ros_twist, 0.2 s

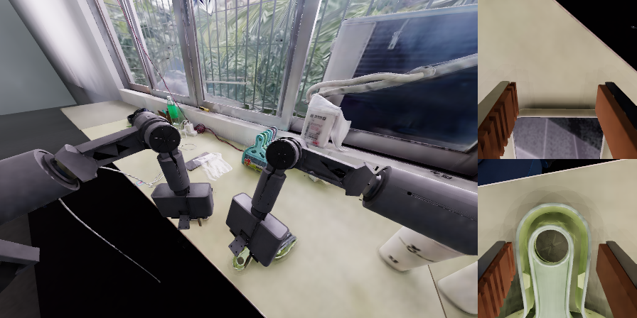R 495 -9 45, -23 24 -94, 73 68 -1, 37. L 581 139 51, -1 0 -100, -2 100 0, 36. Base. Camera 358 2 458, 81 -1 -59, -1 -100 1

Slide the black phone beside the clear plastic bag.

right_twist: {linear: {x: 0.003, y: -0.003, z: 0.059}, angular: {x: 0.00, y: 0.01, z: -0.01}}
right_gripper: {position: 0.037}
left_twist: {linear: {x: -0.019, y: 0.001, z: 0.133}, angular: {x: 0.00, y: -0.01, z: -0.02}}
left_gripper: {position: 0.034}
cmd_vel: {linear: {x: 0.000, y: 0.000}, angular: {z: 0.00}}
